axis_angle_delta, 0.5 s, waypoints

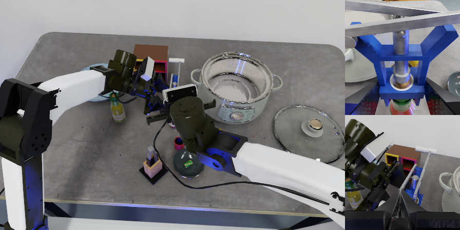R 332 -17 238, 89 32 -33, 34 -94 -1, 0. L 403 -17 138, -3 -92 -40, -100 3 -1, 46. Camera -78 -30 726, 58 2 -81, 5 -100 1

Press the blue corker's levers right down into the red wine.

right position: -0.2 -0.2 -2.3; rotation: -0.89 0.43 0.16 0.9; gripper: 0.0
left position: 0.1 0.0 0.0; rotation: 0.01 -0.99 -0.12 0.9; gripper: 0.0
